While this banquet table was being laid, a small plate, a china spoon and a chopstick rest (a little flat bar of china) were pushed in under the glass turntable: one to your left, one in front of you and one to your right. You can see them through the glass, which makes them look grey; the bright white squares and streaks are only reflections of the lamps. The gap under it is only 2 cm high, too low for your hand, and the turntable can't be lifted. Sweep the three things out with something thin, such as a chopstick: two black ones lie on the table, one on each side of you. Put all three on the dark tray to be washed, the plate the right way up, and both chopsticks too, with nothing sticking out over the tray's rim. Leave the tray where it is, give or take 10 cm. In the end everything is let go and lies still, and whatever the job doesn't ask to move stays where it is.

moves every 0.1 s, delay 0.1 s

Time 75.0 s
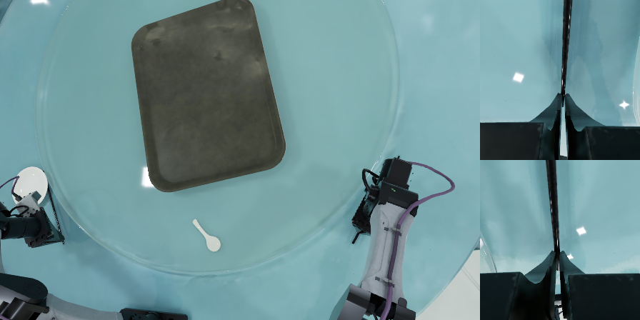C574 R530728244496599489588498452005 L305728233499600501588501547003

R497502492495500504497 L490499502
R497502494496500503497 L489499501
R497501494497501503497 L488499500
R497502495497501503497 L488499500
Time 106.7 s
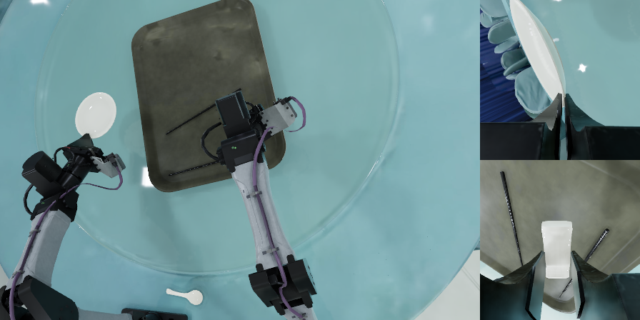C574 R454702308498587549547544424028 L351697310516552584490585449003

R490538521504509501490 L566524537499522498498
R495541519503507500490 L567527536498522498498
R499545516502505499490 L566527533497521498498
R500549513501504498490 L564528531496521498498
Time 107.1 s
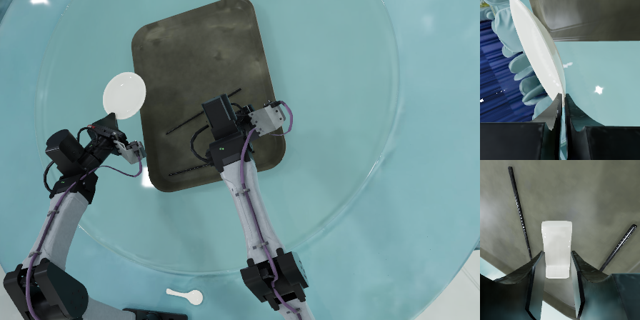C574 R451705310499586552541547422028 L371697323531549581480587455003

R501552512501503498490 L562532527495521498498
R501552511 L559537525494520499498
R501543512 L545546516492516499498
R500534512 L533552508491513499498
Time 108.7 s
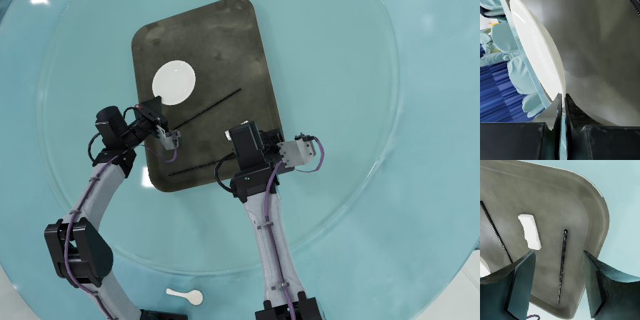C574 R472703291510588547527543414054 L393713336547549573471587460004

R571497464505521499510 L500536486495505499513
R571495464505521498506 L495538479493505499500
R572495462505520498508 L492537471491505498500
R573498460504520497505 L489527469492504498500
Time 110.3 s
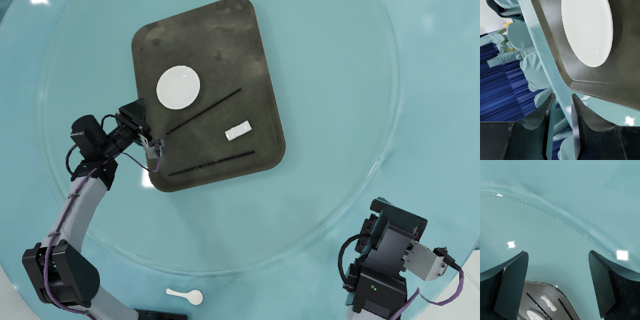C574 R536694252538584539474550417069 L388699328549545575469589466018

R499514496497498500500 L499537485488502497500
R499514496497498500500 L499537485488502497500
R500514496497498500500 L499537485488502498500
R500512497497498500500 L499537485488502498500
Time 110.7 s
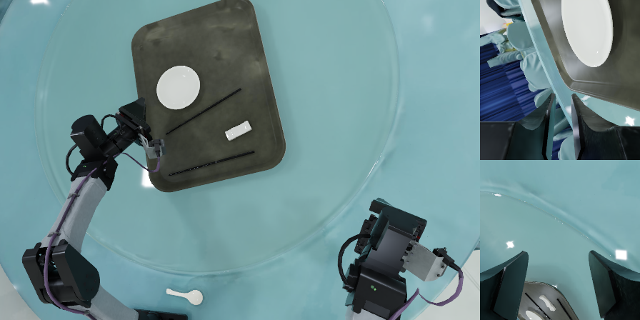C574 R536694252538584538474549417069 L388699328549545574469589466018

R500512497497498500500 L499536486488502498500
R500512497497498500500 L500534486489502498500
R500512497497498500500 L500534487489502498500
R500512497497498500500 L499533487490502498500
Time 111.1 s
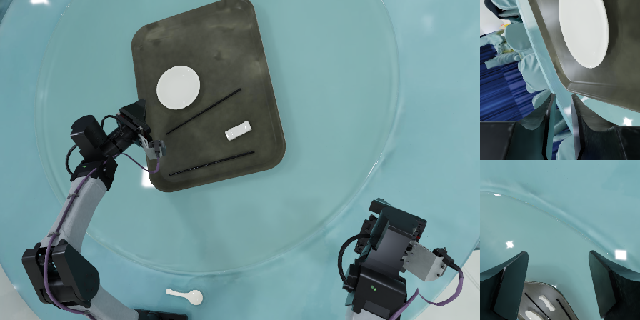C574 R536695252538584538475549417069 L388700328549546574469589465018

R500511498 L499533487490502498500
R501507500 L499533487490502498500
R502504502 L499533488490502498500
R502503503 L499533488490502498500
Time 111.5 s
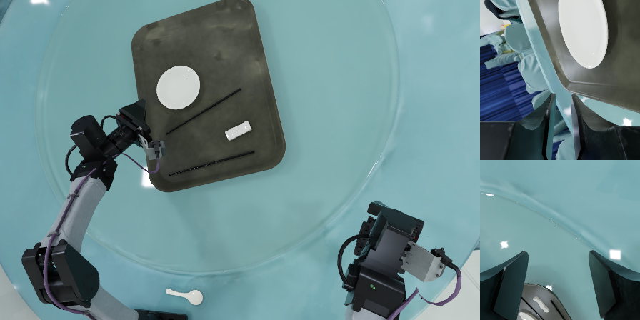C574 R535697250537585537476547415069 L388700328550546573470589465018

R502502503 L499533488490502499500
R502502503 L499533488490501499500
R502502503 L499533488490501499500
R502502503 L499533488490501499500
R502502503 L499533488490501499500
R502502503 L499533488490501499500
R502502503 L499533488490501499500
R502502503 L504533477488500500500
R502502503 L509531468487498502500
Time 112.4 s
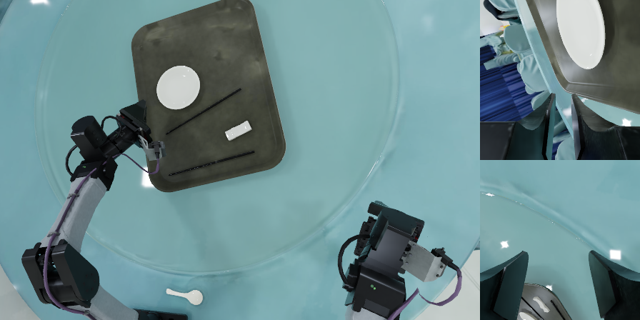C574 R535697250537585537476547415069 L388702327550547572470588464018

R501503502 L518523449486494506505
R500502501 L524505439488490511505
L531493431489488513507
L528492430488485514500
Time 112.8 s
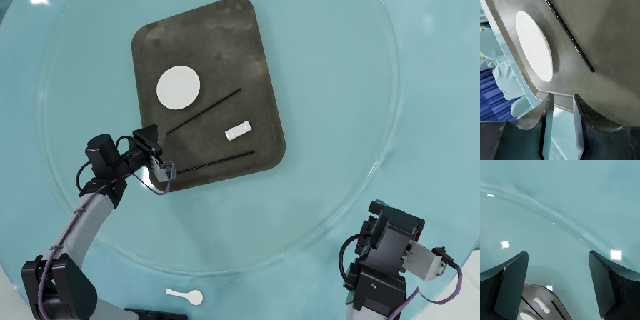C574 R536697251537585537476548415069 L397709307544561565465579449023

L518502426485482515506
L509512422482480515500
L504517418480479516507
L501517415480479516505
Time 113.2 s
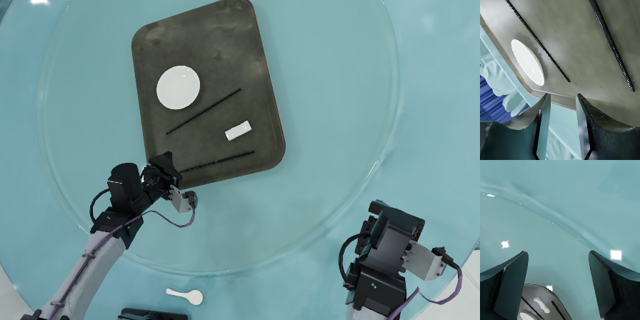C574 R536697251537585537476548415069 L407707287532572562462570439030

L497515413480478517507
L493515410479478517500
L488515408479478518507
L483515406478478519500
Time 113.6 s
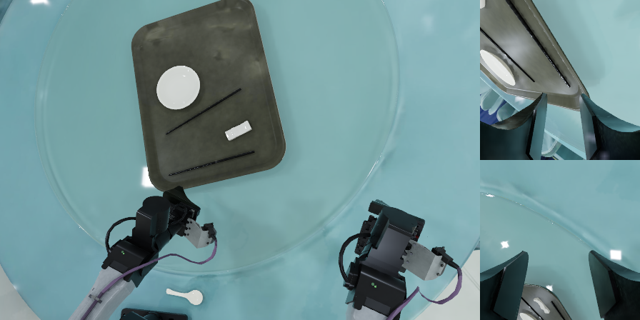C574 R536697251537585537476547415069 L415708259515585550462552423038

L478515404478478519500
L474513403478478520500
L469511404479478520500
L467508406479479521500
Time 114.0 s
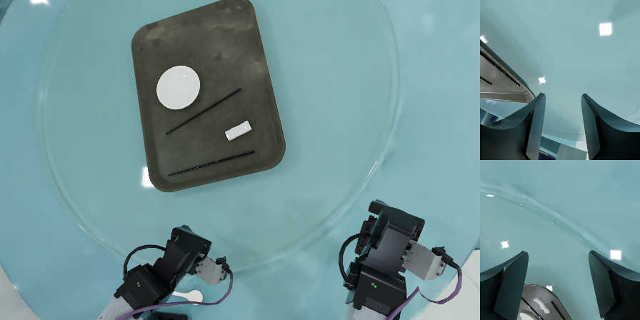C574 R536697251537585537476547415069 L418712232501595532467531411041

L464506412480480521500
L463503418482481520500
L464508428484482518500
L466513434485484516500
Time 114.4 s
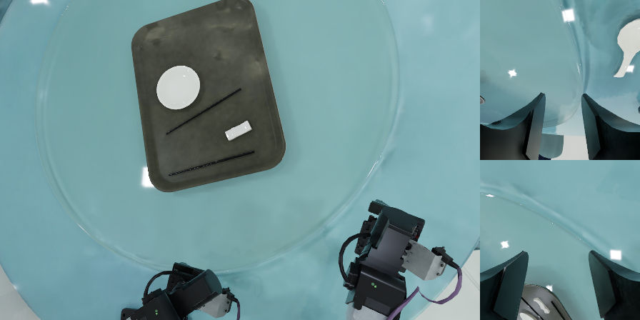C574 R536697251537585537476547415069 L415714209487598515475511404041

L471521454489487513500
L477525471492491511500
L483518485495493509500
L490510492498496506500
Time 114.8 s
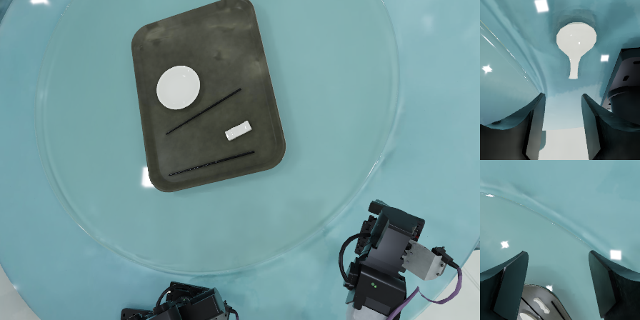C574 R536697251537585537476547415069 L410720199480598505482502402041

L493504495499497505500
L491502495499498505500
L489501494498498506500
L488500494498499507500
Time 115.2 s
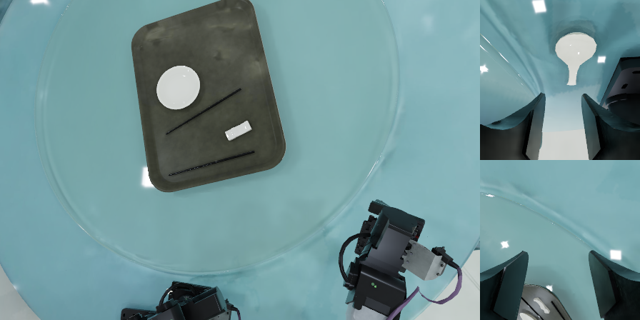C574 R536697251537585537476547415069 L411722199481598505484502401041

L488500494498499507500
L488500494498499507500
L488500494498499507500
L488500494498499507500
L488500494498499507500
L488500494498499507500
L489499495498499506500
L491498496499499505500
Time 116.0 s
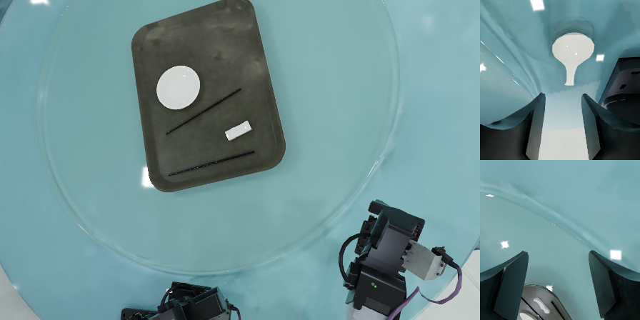C574 R536697251537585537476547415069 L410723198479598504485501401041

L492498497499500504500
L492498497499500504500
L492498497499500504500
L492498498499500504500
L492498498499500504500
L492498498499500504500
L492498498499500504500
L492498498499500504500
L493498498499500504500
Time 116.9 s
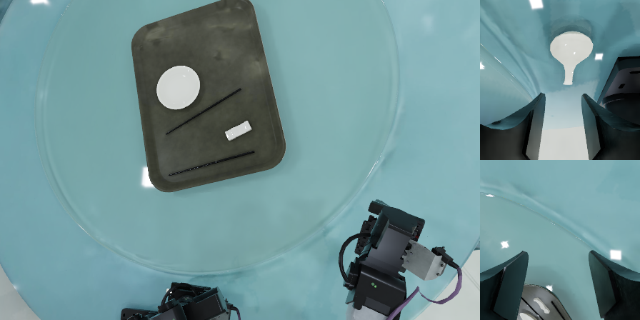C574 R536697251537585537476547415069 L410723198478597504486501401041

L495498498499500503500
L497499499
hold
hold
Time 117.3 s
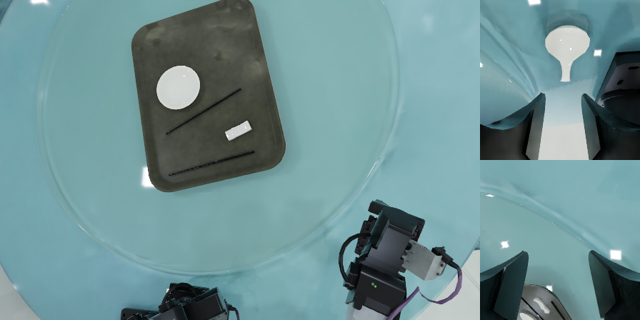C574 R536697251537585537476547415069 L409722197476597503486499401041

hold
L501502499500499501500
L502504497500498500500
L504505497500497500500
L505507498
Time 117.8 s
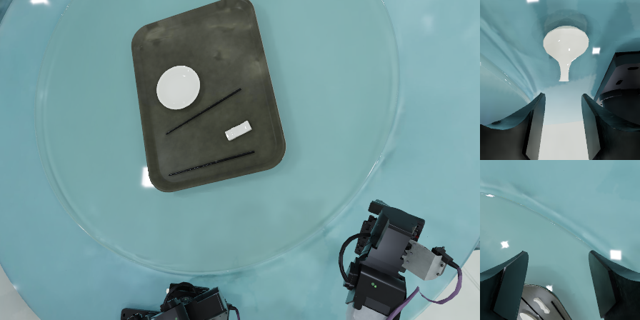C574 R536697251537585537476547415069 L408723196474596502487499401041

L505509499
L506510500501499497500
L508511501501499496500
L509512502501499496500
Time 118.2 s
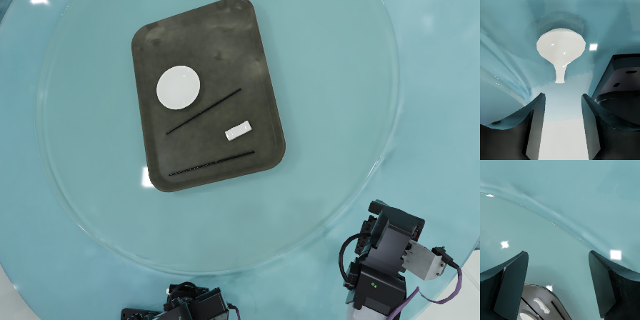C574 R536697251537585537476547415069 L407725196471596501489498401041

L510511502501500496500
L510511502501500495500
L510512503502500495500
L509511502502500495500
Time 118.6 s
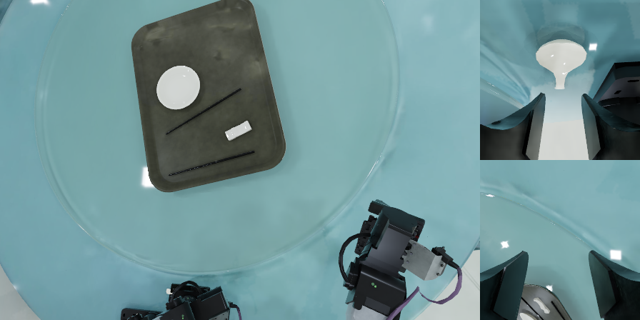C574 R536697251537585537476547415069 L407727196471596501489498401041

L509512502501500496500
L510512503501500495500
L510512503501500495500
L510512503501500495500
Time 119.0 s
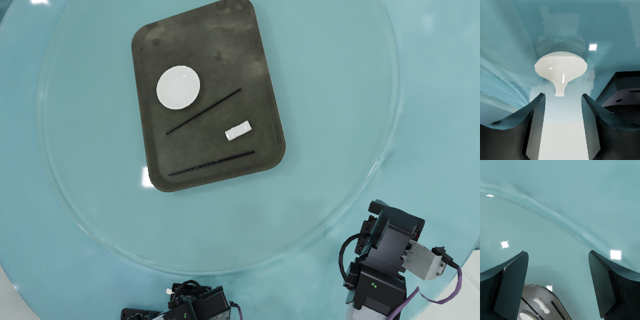C574 R536697251537585537476547415069 L407730196471596501489498401041

L510512503501500495500
L510512503501500496500
L509512502501500496500
L510512502501500495500
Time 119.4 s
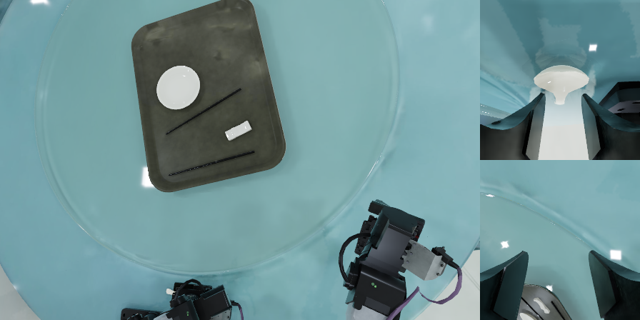C574 R536697251537585537476547415069 L407732196471596501489497401041

L509511502502500495500
L500500500500500500500
hold
L501499500
hold
L501499500500500500460
L501498500500500500460
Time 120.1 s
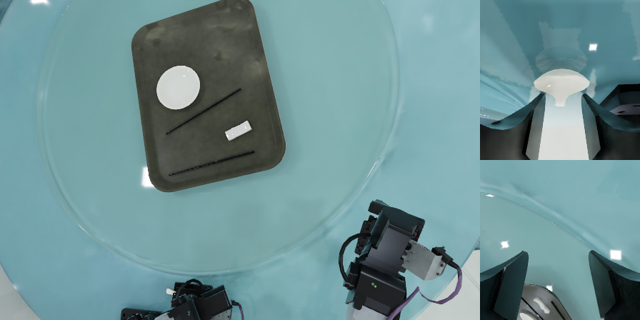C574 R536697251537585537476547415069 L407732196471596501489498401023

L501498500500500500477
L501498500500500500488
L501490500500500499487
L501481500500500498487
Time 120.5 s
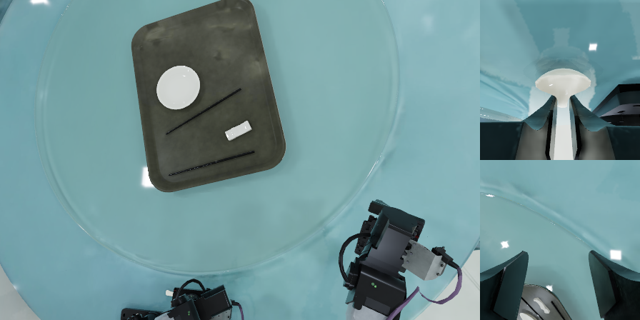C574 R536697251537585537476547415069 L406732195470595501489497401014

L502470501501500497490
L506461502502500495490
L506460502502500495490
L502463501501500496490
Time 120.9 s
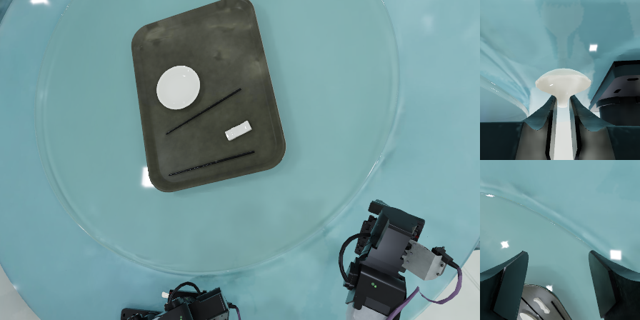C574 R536697251537585537476547415069 L407725196472596502489499401014

L499475499
L499484499
L500491500
L503493501
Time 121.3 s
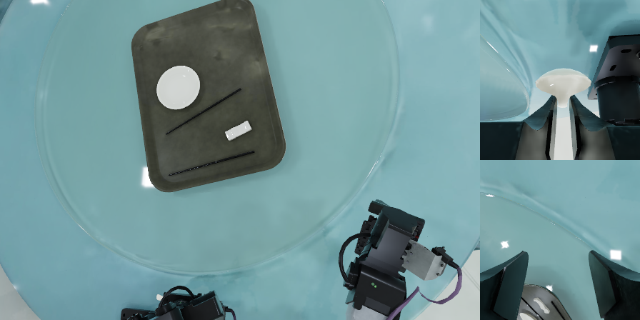C574 R536697251537585537476547415069 L406718195472596502489498401014

L506494502501501497490
L507495502501501496490
L507495503501500496490
L507495503501500496490
L507495503501500496490
L507495503501501496490
L507495503501501496490
L507495503501501496490
L507495503501501496490
L507495503501501496490
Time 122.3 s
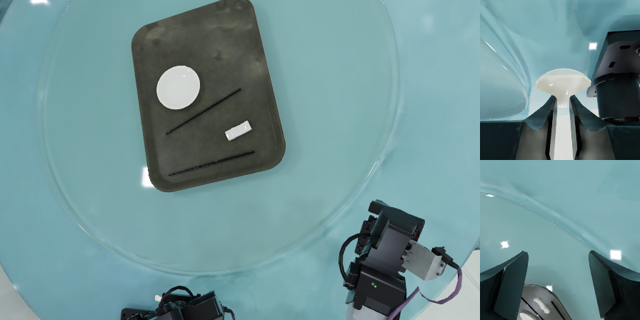C574 R536697251537585537476547415069 L406718195471596501489498401014

L507496502501500496490
L505497501
L502499500
L501499500
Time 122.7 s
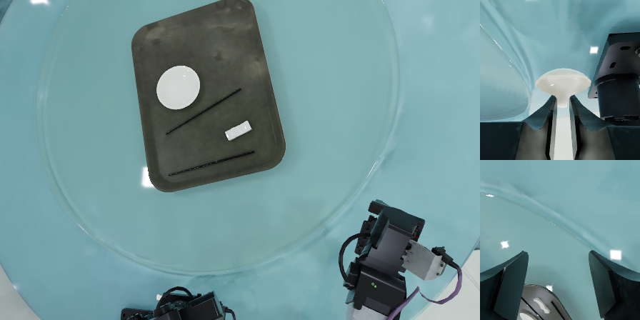C574 R536697251537585537476547415069 L407717196474596502489499401014

hold
L502488501
L502476501
L503473523503499499490
L501477544506497500490
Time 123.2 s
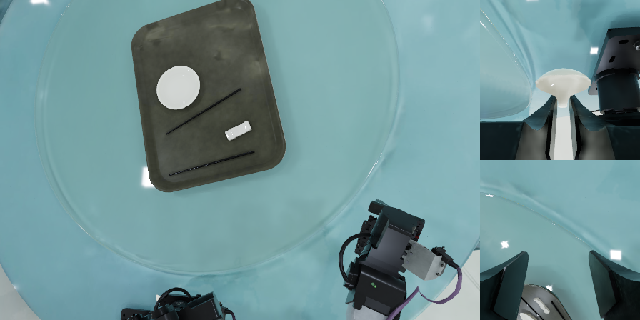C574 R536697251537585537476547415069 L408713197475597503489500401014

L498488566508496501490
L499496581511498503490
L502501591514500503490
L508502598517501502490
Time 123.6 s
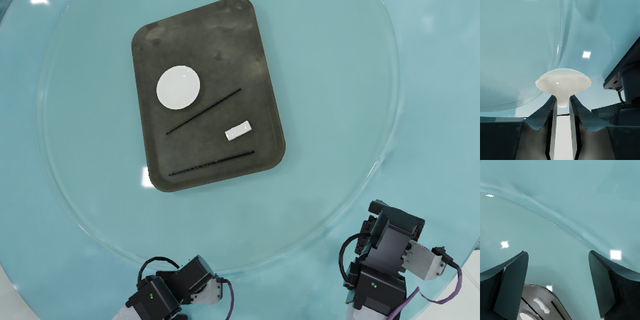C574 R536697251537585537476547415069 L407708216475597504502505400014

L510501602519500501490
L509501604519499501490
L508501604519498502490
L506501603519498503490
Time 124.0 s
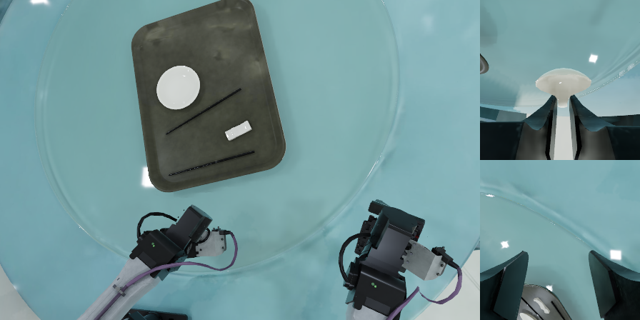C574 R536697251537585537476547415069 L409708240475596513506515401014

L506501602519497503490
L504501601520496504490
L502501599519495504490
L501501596518495505490
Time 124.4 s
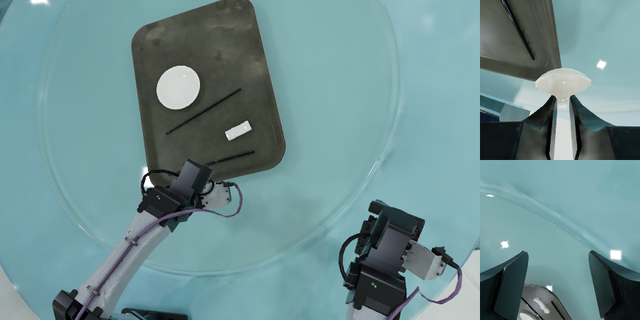C574 R536697251537585537476547415069 L411709269474593524511528405014

L500501589517495505490
L498502583516495506490
L496508564513496506490
L494515547509496506490
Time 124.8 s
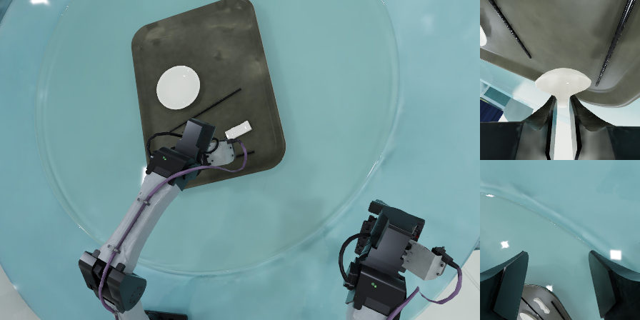C574 R536697251537585537476547415069 L413708298472588538517543411014

L492522528505497506490
L492525521505498506490
L492526516505498505490
L492528515505498504490
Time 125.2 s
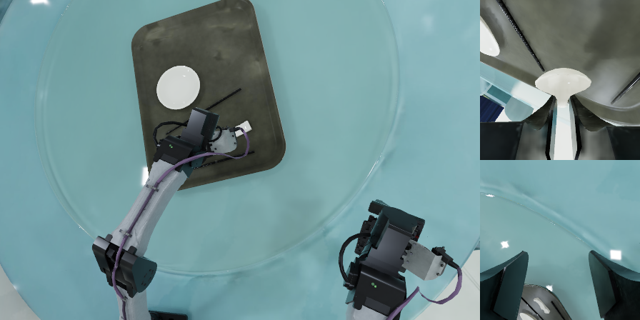C574 R536697251537585537476547415069 L413713301469588537517544412014

L493532514505499504490
L493534514505499504490
L493529514505499504490
L494521515505498504490
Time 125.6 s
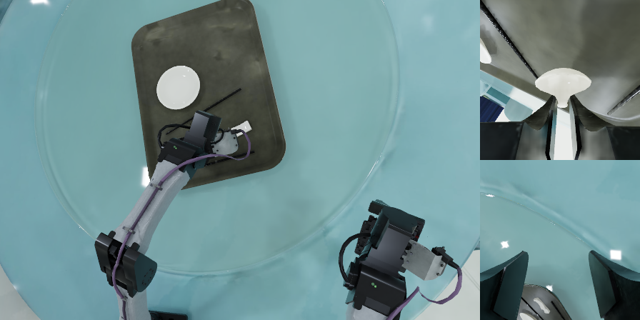C574 R536697251537585537476547415069 L412719301469588537517543411014

L494515515506498504516
L493513514505498504516
L493511515506498503514
L494511514506498503500
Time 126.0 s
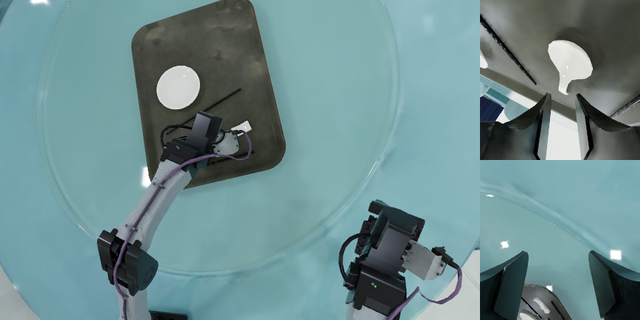C574 R536697251537585537476547415069 L412719301469587537516543411028

L494511514505498503500
L493511513505498503500
L493511513505499503500
L496504510505498504500
L499496506505498504500
L498480504505498504500
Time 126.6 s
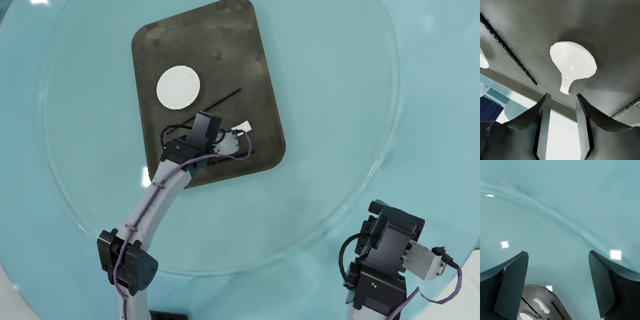C574 R536697251537585537476547415069 L412719302468587537517544412028

L497465504505498503500
L477461493506492503512
L458463481506487503512
L440469468506483503519
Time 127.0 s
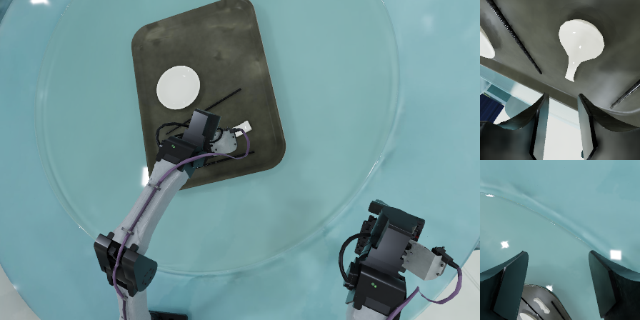C574 R536697251537585537476547415069 L410713298467587536518543412040

L427472465506479503512
L424475466507478503520
L427479468508478503513
L430482467508479503514
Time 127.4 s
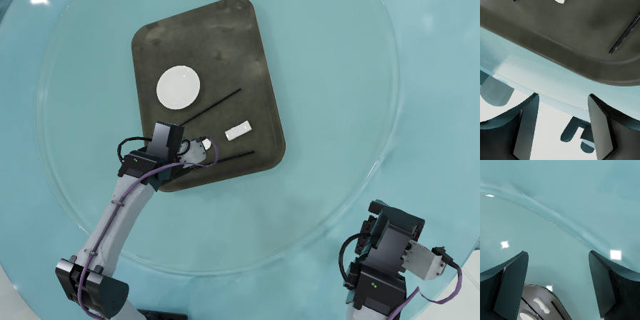C574 R536697251537585537476547415069 L390706285461588528533541415060

L431482467508479504506
L435482470509480504500
L438482473508482504500
L449486479508485504500
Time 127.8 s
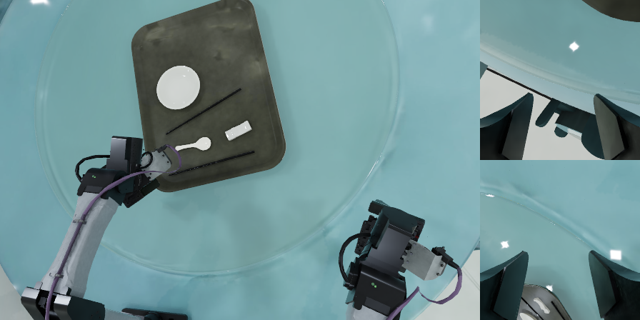C574 R536697251537585537476547415069 L367701270455588518551542425069

L459488485507488505500
L475493494506493505500
L486495501506496505500
L491496504505498505500
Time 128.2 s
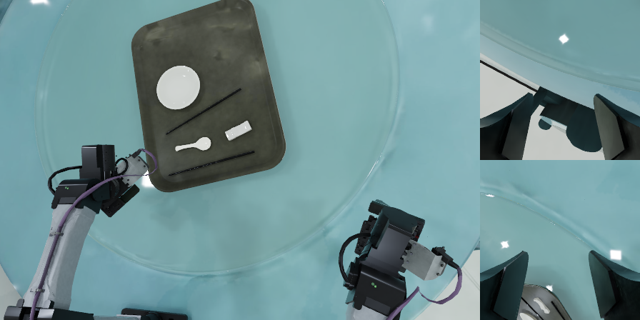C574 R536697251537585537476547415069 L359699265454587515557543430069

L491496504505498505500
L492496504506498505500
L492496504506498505500
L491496505506498505500
L491495505506498505500
L492495506506498505500
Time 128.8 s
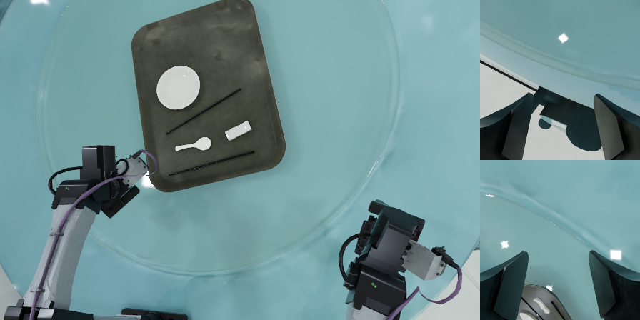C574 R536697251537585537476547415069 L359699265454587515557542430069

L491495506506498505500
L492495506506498505500
L492495506506498505500
L491495506506498505500
L491495506506498505500
L491495506506498505500
L492494506506498505500
L492495506506498505500
L492495505506498504500
L493496505506498504500
L493496506506498503500
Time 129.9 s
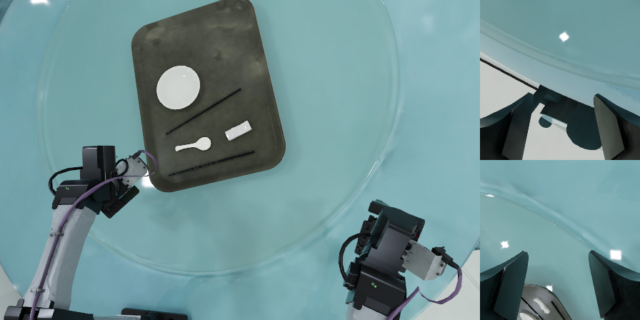C574 R536697251537585537476547415069 L359699264453587515557543430069

L493496506505498503500
L494496506505498503500
L494496506505498503500
L494496506505498503500
L494496506505498503500
L494496506505498503500
L495496506505499503500
